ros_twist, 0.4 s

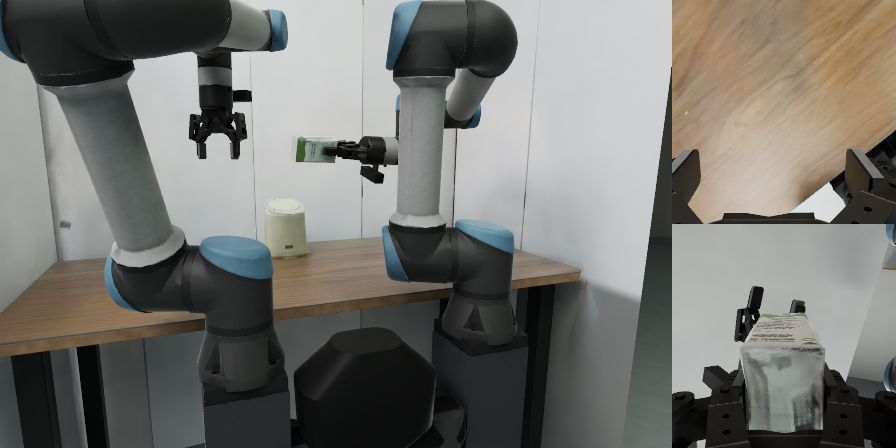R 334 -15 319, -8 100 4, -97 -7 -21, 36. L 332 248 303, -2 1 -100, -67 -74 0, 85. Camera -734 327 330, 93 -32 -18, -33 -94 0

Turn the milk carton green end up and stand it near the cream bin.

right_twist: {linear: {x: -0.001, y: 0.000, z: 0.001}, angular: {x: 0.00, y: 0.00, z: 0.00}}
right_gripper: {position: 0.036}
left_twist: {linear: {x: 0.027, y: -0.076, z: -0.025}, angular: {x: -0.37, y: -0.12, z: -0.16}}
left_gripper: {position: 0.085}
